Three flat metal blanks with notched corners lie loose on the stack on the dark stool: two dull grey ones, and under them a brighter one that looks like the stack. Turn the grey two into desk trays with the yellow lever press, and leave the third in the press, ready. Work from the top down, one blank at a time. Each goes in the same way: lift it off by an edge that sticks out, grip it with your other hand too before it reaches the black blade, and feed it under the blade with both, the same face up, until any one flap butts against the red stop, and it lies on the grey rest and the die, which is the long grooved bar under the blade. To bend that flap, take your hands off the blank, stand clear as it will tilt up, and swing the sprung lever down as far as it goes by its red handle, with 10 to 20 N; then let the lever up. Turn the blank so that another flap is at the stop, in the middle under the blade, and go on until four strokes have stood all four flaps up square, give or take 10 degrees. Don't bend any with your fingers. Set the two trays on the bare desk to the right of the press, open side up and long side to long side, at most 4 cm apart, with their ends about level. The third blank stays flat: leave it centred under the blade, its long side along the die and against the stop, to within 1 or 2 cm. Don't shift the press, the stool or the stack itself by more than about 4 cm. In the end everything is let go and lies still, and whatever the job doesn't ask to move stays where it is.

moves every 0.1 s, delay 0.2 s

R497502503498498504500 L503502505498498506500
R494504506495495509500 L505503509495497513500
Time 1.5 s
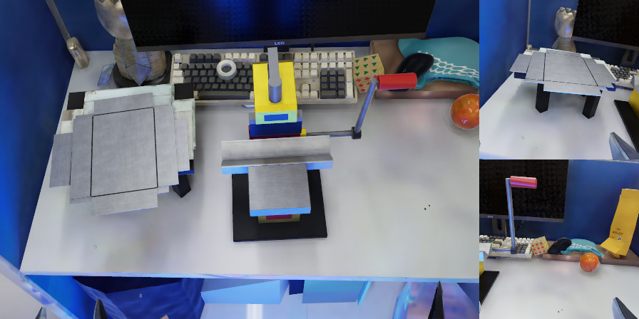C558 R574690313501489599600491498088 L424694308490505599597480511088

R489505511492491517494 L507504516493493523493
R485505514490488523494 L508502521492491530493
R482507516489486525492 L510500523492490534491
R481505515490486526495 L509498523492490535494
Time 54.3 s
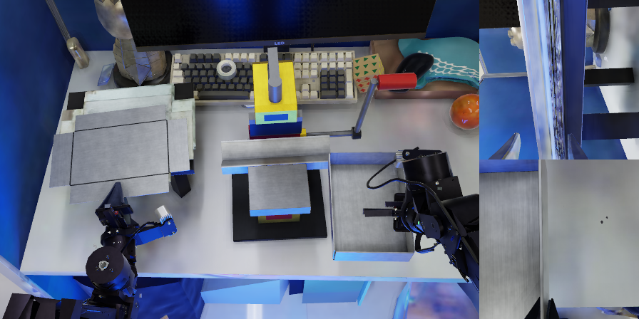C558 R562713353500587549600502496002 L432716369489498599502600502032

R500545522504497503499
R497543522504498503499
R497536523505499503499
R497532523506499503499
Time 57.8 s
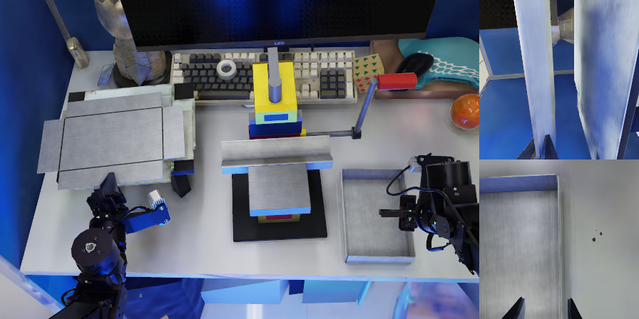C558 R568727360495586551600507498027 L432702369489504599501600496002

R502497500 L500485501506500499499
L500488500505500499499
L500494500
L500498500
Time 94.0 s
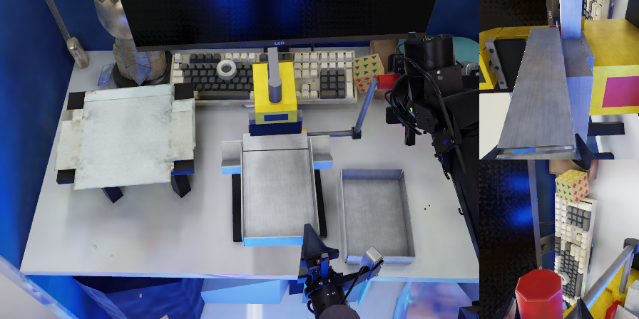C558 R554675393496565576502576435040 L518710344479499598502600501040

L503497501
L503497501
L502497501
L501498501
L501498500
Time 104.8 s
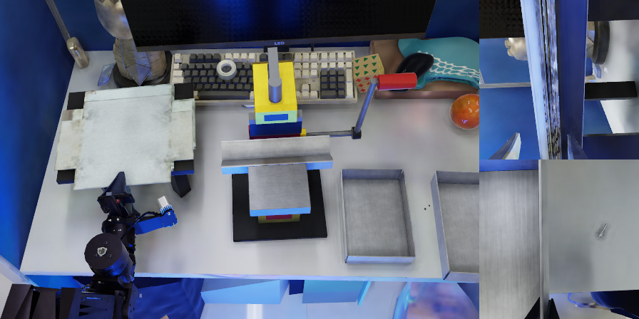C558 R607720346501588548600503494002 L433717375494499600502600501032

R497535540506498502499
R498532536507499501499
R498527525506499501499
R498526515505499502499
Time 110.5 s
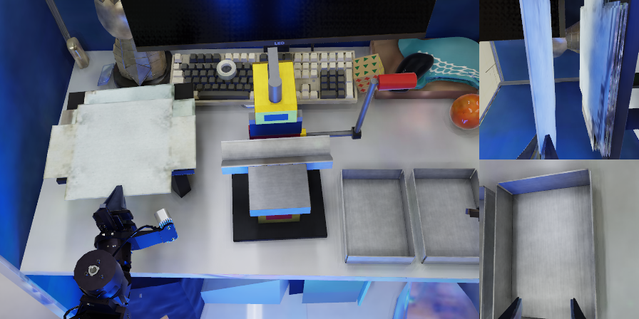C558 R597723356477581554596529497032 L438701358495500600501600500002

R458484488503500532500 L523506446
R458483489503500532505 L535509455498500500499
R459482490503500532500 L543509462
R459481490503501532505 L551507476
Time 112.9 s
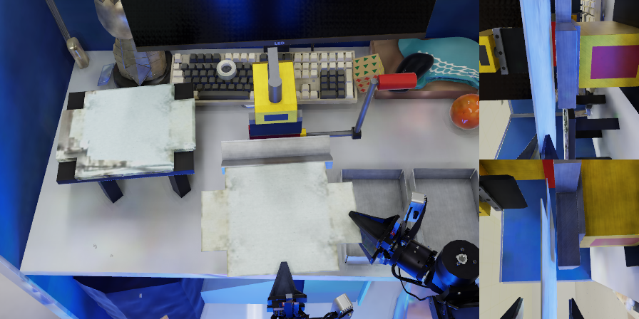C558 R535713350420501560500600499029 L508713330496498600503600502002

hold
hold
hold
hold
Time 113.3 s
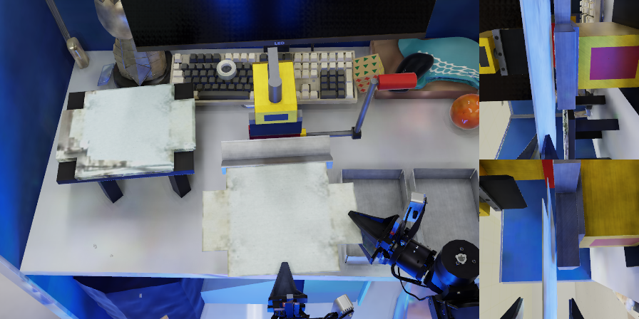C558 R534713350420501560500600499029 L508713329497498600502600502002

hold
hold
R500500500500500500472
R500500500500500500472
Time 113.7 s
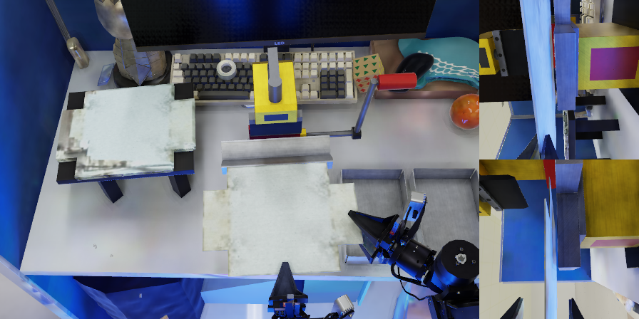C558 R534713350420500560500600500029 L508713329497498600502600502002

R500501506500500500485 L500501506
R501501512 L500501512
R502501521 L500502522
R502501526 L501502528
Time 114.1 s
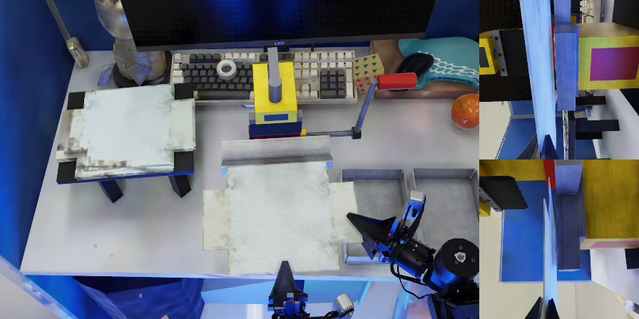C558 R534713352420500560500600500002 L508713331497498600502600502002

R502502528 L502502530
R502502527 L501503529
R501503521 L500503523
R501502516 L499503518
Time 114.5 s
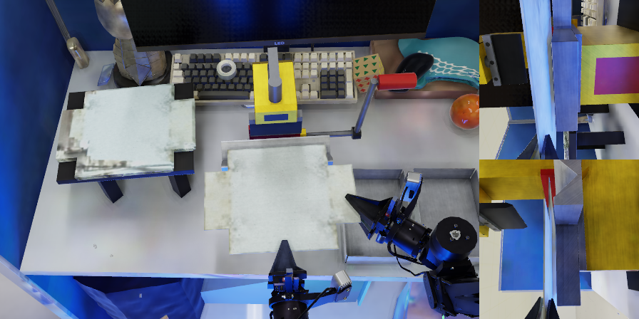C558 R534714362420500561500600500002 L508713341497498600502600502002

R500502510 L499503512
R500501507 L499502509
R500501503 L499502505
L499501503
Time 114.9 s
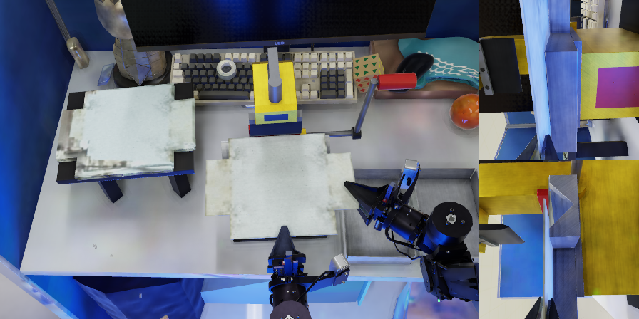C558 R535715368421500561500600500002 L508714347498498600502600502002

L499501502
L499501501
L498501501
L498501501
L498501501
hold
R499501499500499500539 L499501500500500501538
R499501499500499500539 L500501500500500501538
R506500496500500500531 L499502493499499501530
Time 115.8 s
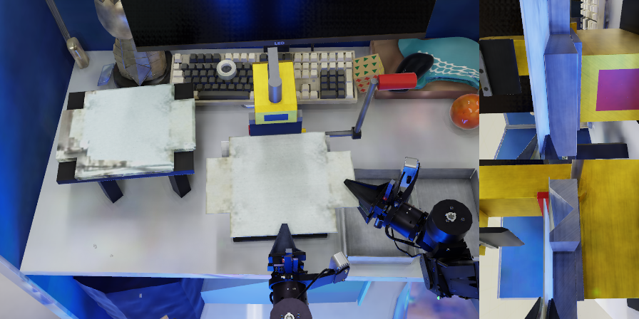C558 R535715368420500560500600500007 L509714348498498600502600502007

R512499493500501500511 L499503486499499501510
R521499486500501500507 L499503474499499501507
R525496481502501500506 L498503466499499500506
R527496479502501500508 L498502464499498500508
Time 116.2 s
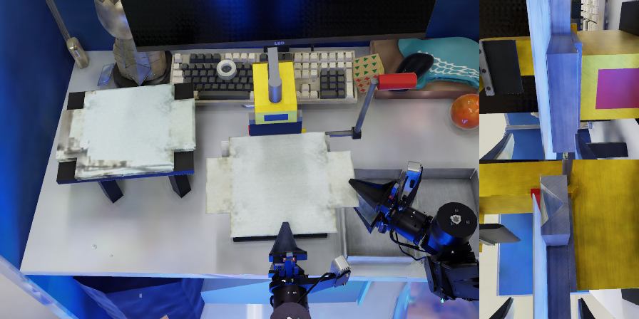C558 R537716366420501560500600498043 L509714345499498600502600502042

R525496479502500500506 L497502466500498501505
R518496484502500500505 L496502475
R512496489 L496501483
R505496495 L496501492
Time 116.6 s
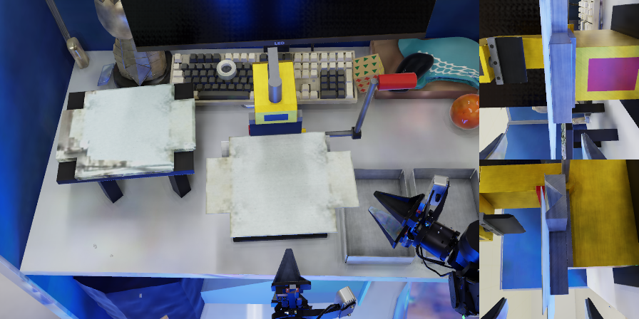C558 R546716359420501560501600499051 L510714334499498600503600502051

R502496498 L496502496
R501497500 L496503499
R501497500 L497502499
R501497500 L497502499
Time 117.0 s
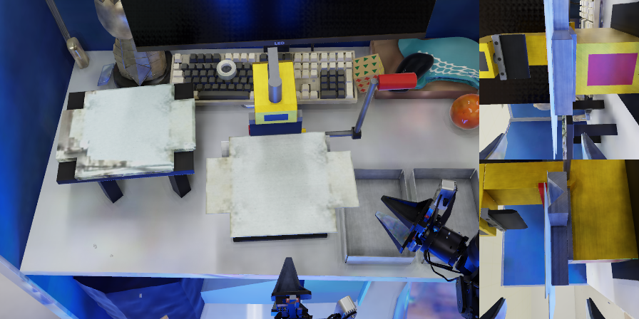C558 R549716357420501560501600499053 L510714330499498600503600502051

R501497500 L497502499
R501498500 L498502499
L499502499
hold
hold
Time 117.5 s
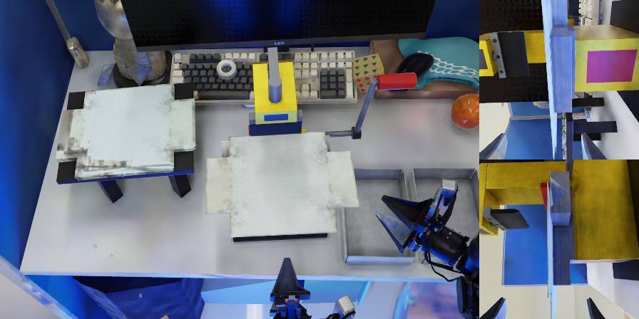C558 R549715357420500560500600500053 L509714330497498600502600502051

hold
hold
hold
hold
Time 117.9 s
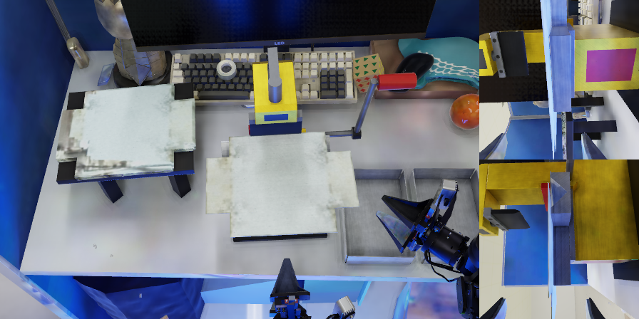C558 R549715357420500560500600500053 L509714329497498600502600502051

hold
hold
hold
hold
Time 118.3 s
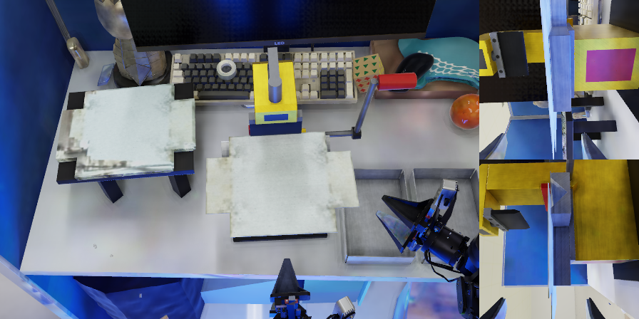C558 R549715357420500560500600500053 L509714329497498600502600502051

hold
hold
hold
hold
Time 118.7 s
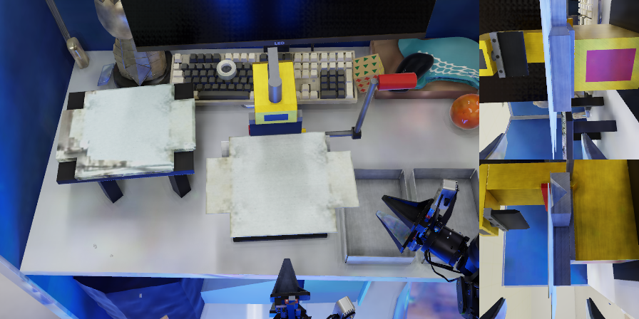C558 R549715357420500560500600500053 L509714329497498600502600502051

done
